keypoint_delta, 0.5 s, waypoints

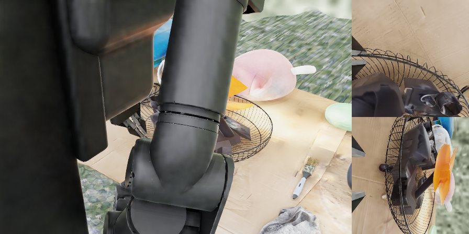R -19 698 792, 38 37 85, 91 0 -41, 48. L -96 672 953, 44 87 20, 80 -48 35, 6. Camera 756, 0 55 83, 100 0 0

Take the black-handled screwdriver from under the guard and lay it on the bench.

R500500500504500498496500502 L522460508482513492490505496
